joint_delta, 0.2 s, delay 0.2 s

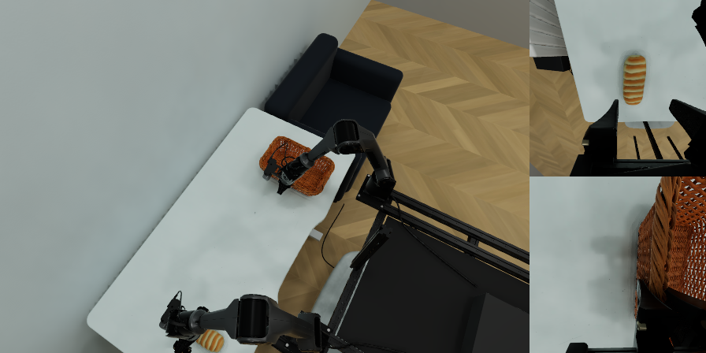R joints 30 122 -59 -39 34 61, 335 -196 66, 19 -28 -94, 0 -96 29, 12. L joints 28 113 -67 2 49 25, 303 467 132, -1 0 -100, 0 -100 0, 86. Camera 70 439 1280, 25 -43 -86, -86 -50 0

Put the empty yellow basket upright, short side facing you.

R500500500498500500547 L500500500500500500501
